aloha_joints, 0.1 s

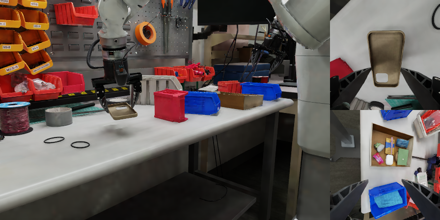R joints 94 -61 -128 -102 56 -28 46, 341 -465 165, 31 12 -94, 95 -4 31, 82. L joints -48 -68 88 -78 61 -35 41, 516 262 73, 15 -19 -97, 52 85 -9, 72. Camera -127 840 239, 61 -76 -20, -78 -63 0
[-0.841, -1.187, 1.534, -1.357, 1.072, -0.617, 0.711, 0.87, 1.648, -1.070, -2.231, -1.789, 0.983, -0.493, 0.807, 0.99]

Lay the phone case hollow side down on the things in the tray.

[-0.865, -1.147, 1.527, -1.360, 1.137, -0.551, 0.820, 0.70, 1.628, -1.039, -2.184, -1.753, 1.090, -0.523, 0.905, 0.99]
